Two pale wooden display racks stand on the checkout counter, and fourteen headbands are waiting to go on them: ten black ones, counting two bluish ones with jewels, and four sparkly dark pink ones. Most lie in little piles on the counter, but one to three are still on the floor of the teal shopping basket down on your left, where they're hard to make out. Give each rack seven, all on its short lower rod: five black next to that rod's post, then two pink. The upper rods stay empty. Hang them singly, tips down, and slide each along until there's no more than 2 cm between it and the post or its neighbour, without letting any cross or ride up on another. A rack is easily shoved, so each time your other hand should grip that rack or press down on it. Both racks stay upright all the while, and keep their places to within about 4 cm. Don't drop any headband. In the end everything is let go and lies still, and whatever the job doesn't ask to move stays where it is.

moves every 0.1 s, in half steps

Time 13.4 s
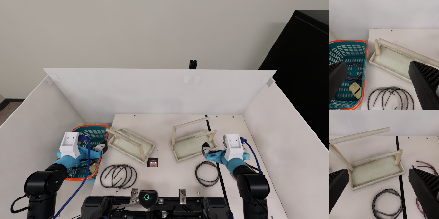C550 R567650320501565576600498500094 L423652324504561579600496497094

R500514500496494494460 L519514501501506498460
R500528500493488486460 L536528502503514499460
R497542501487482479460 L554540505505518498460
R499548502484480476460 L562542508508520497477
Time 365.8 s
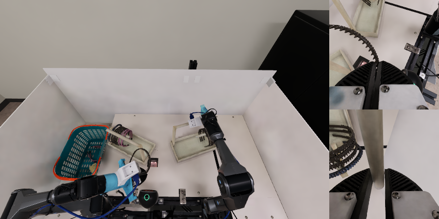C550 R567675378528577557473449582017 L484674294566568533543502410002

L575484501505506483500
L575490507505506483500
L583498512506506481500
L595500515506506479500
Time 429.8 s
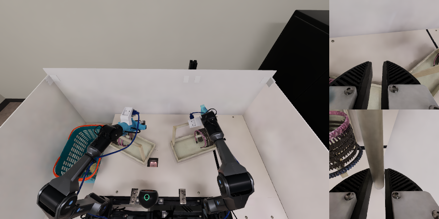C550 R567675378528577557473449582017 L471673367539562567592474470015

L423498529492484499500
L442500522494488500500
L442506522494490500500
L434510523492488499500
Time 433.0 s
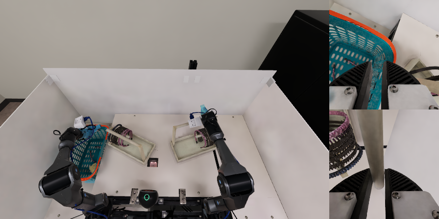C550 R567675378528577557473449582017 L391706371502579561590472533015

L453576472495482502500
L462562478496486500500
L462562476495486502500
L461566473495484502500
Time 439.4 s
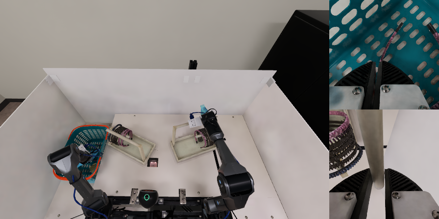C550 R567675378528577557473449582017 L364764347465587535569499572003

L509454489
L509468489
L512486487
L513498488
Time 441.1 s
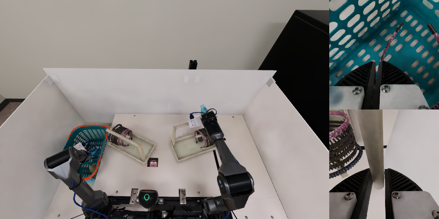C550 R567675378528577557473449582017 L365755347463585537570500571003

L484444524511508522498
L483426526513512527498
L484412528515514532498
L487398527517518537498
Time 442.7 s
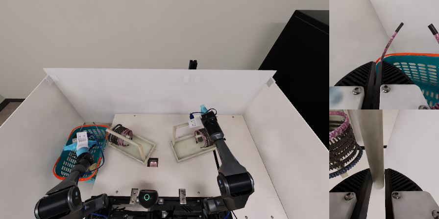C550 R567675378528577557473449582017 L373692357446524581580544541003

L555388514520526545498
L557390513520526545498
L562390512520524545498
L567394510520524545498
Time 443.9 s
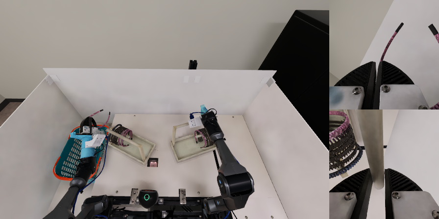C550 R567675378528577557473449582017 L406651360486474595549582530003

L594430493521524539498
L574440493520518530498
L575442492520518530498
L580442489519520532498
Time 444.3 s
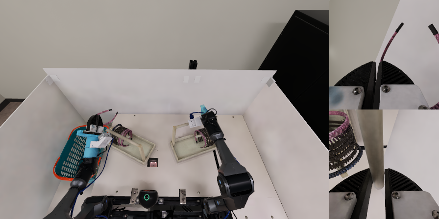C550 R567675378528577557473449582017 L418645359501467594537588530003

L574446489517520526498
L580450485517522526498
L585454483518522529498
L578458484517520526498
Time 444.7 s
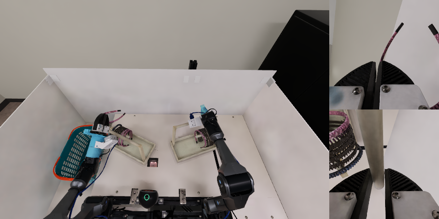C550 R567675378528577557473449582017 L430641358517464592526591531003

L582460479517520526498
L588462475517522528498
L581464477515520526498
L582470475515520528498
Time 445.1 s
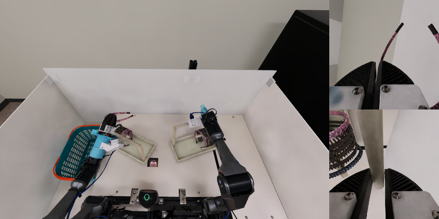C550 R567675378528577557473449582017 L442638355532462587516593534003

L586478475514520529498
L579482476513518527498
L580484472513520527498
L584486469512520529498
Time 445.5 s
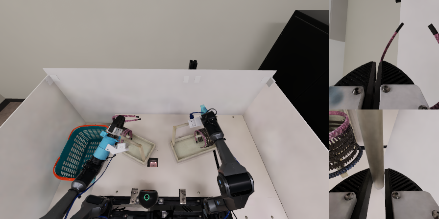C550 R567675378528577557473449582017 L455637351547464581506592538003

L577488469511518526498
L578492467513518527498
L581494466513520527498
L576494468514518525498
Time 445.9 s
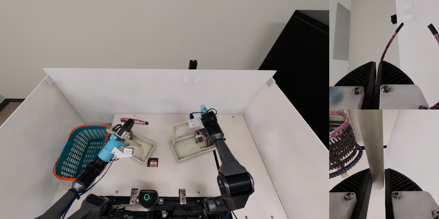C550 R567675378528577557473449582017 L467638346560469573496591542003

L578496467513520527498
L581502466512520529498
L575504470511518526498
L577510471511518526498
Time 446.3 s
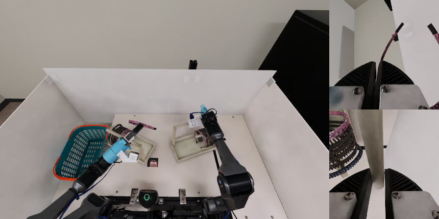C550 R567675378528577557473449582017 L479639340572474565487587548003

L581516470511520526498
L578518473511520526498
L580522472511520526498
L583524471511520526498
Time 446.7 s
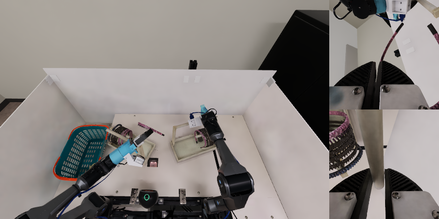C550 R567675378528577557473449582017 L491642335581482555481582554003

L580524472511520526498
L580528472511520526498
L580532472511520526498
L579534472511520526498
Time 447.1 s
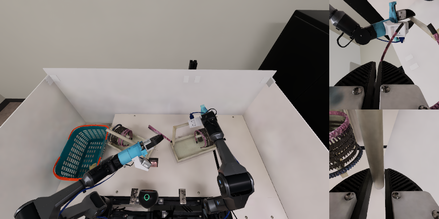C550 R567675378528577557473449582017 L503648330589492546475575561003

L579536472511520526498
L580540472513520527498
L578540473514520525498
L577546475514518525498
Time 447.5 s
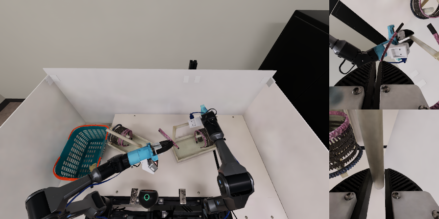C550 R567675378528577557473449582017 L515655325593504536471568568003

L576550477514518525498
L575550481514518525498
L573554486515518526498
L571558490517516526498
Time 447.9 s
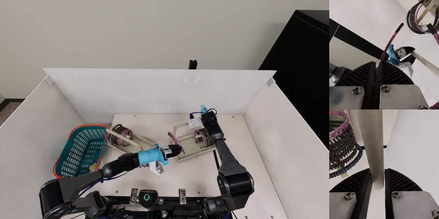C550 R567675378528577557473449582017 L526664322595515528469559575003

L568558493517516526498
L562562502517514526498
L561566510517512526498
L559570513517512526498
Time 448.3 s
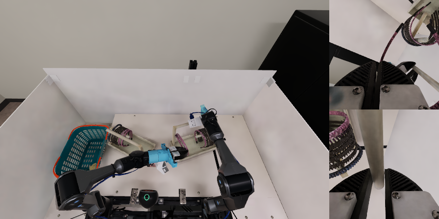C550 R567675378528577557473449582017 L535675323593527523466547582003

L554572520517510526498
L550572527519510527498
L548572530518508525498
L536552523512506518498
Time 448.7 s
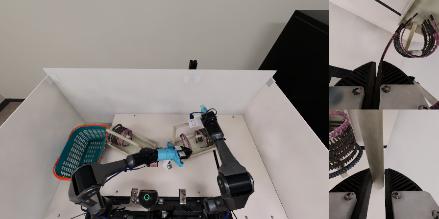C550 R567675378528577557473449582017 L542687328590539522464534587003

L534554527513506516498
L535558531515506517498
L537564537516506519498
L534566540516504519498
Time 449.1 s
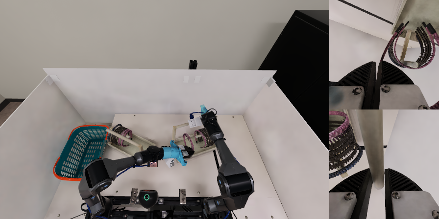C550 R567675378528577557473449582017 L547696332586546522464525590003

L527558539513502516498
L523550533510502513498
L519540527509502510498
L516532524510502508498
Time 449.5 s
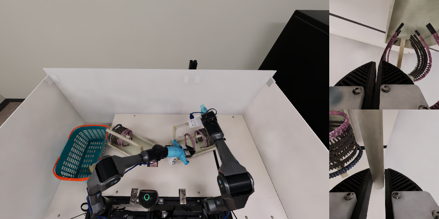C550 R567675378528577557473449582017 L550704336583551523463519591003

L513526521508502507498
L512522518509502506499
L511520515507502505498
L511518515505502504498
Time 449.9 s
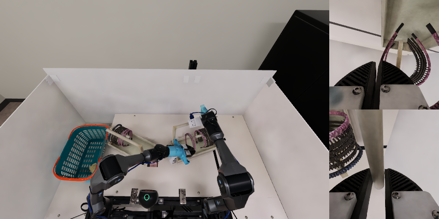C550 R567675378528577557473449582017 L551708338582552523464515592003

L513516516
L511516515505500504498
L510514513
L507510509
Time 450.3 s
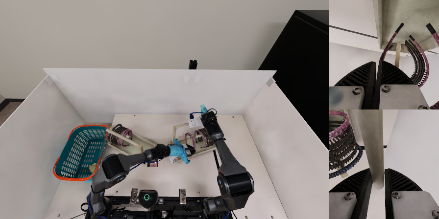C550 R567675378528577557473449582017 L551710340581553524464513592003

L505506509
L506504507
L506504507
L507502505
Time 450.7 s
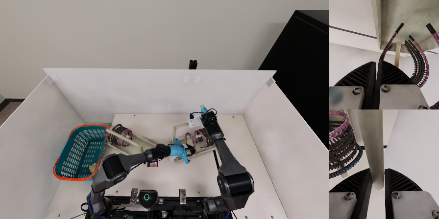C550 R567675378528577557473449582017 L552710340581553524464513592003

L505504504
L501502503
hold
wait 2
L519494508497496497498
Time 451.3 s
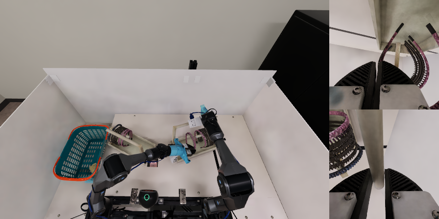C550 R567675378528577557473449582017 L552710341581553525464512592003

L535490514494490493498
L533492514493492495498
L526498504494496498498
L520502498
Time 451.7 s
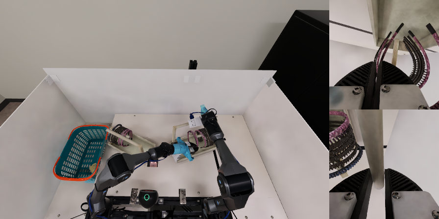C550 R567675378528577557473449582017 L557709344581552527460515591003

L517504496
L516502498
L517502496
L515502495
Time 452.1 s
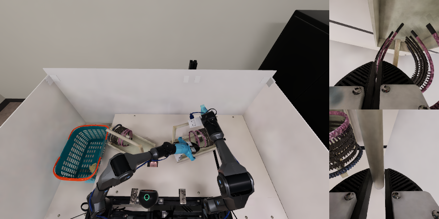C550 R567675378528577557473449582017 L559710344581552526461515591003

L514504497
L512504496
L512504496
L512504496
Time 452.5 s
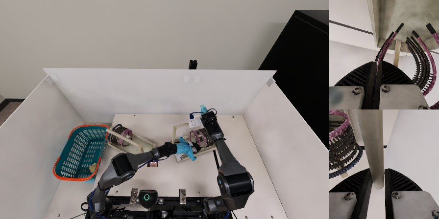C550 R567675378528577557473449582017 L561711345581552526461515591003

L512504496
L512504496
L510504496
L510502496
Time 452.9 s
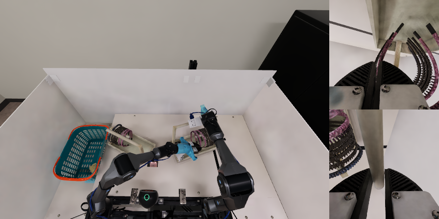C550 R567675378528577557473449582017 L562712345581553526461515591003

L510502496
L510500496
L510502496
L509502495
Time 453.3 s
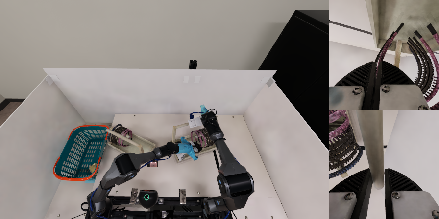C550 R567675378528577557473449582017 L563712345581552526461515591003

L509502495
L509502495
L509504495
L509504495
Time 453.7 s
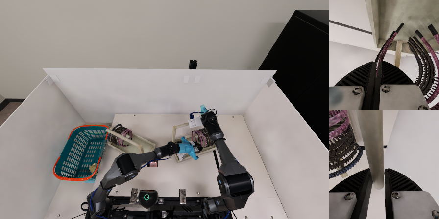C550 R567675378528577557473449582017 L564712346581552526461515591003

L509504495
L507504494
L507504494
L507504494
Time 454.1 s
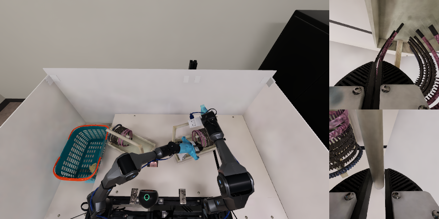C550 R567675378528577557473449582017 L565712346581552526461515591003

L507504494
L507504494
L507504494
L505504493
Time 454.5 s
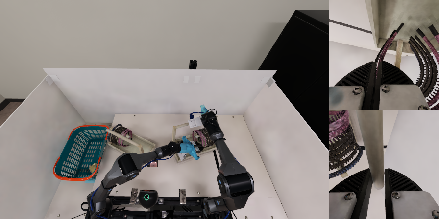C550 R567675378528577557473449582017 L566712346581552526461515591003

L503504493
L502504494500500500514
L503504493500500500514
L502504494500500500509
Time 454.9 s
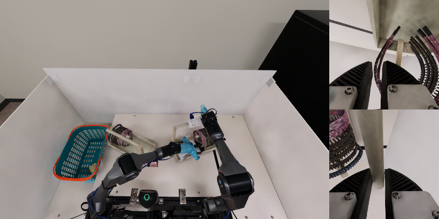C550 R567675378528577557473449582017 L566712346581552526461515591015

L502502496
hold
hold
hold
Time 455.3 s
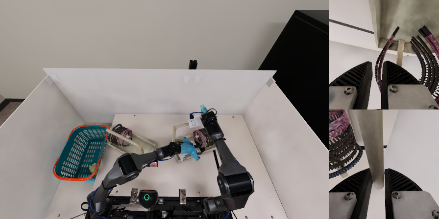C550 R567675378528577557473449582017 L566712345581552526461515591015

hold
hold
hold
R500500500500500500521 L487500495
R500498500500500500521 L478498491
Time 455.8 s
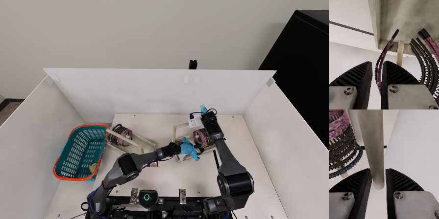C550 R567676378528577557473449582027 L565714345581553526461515591015

R500498500500500500516 L468492489
R500494500 L463478489
R493474486 L461466489502500494535
R487456473 L463460485502502494535
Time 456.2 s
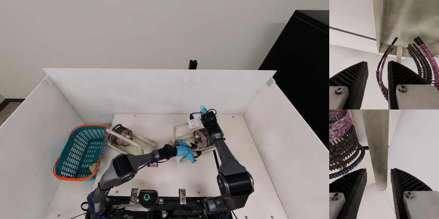C550 R567676376528578555473451583037 L559714342580554526460515591037

R489436459504502502513 L476436473508508490522
R490418455509502504513 L491414459512516487500
R508402443519506506508 L503392445518522483500
R526396431527508509500 L513378432518526482500
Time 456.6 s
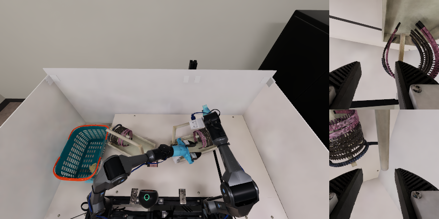C550 R568665368529576558475447581050 L557702338584548525465511593050

R542394418534512512500 L518374423523530481500
R553400412536516513500 L519376421524530484500
R547424428530514510500 L513414443518522488500
R531444450525510508500 L507448466509514493500
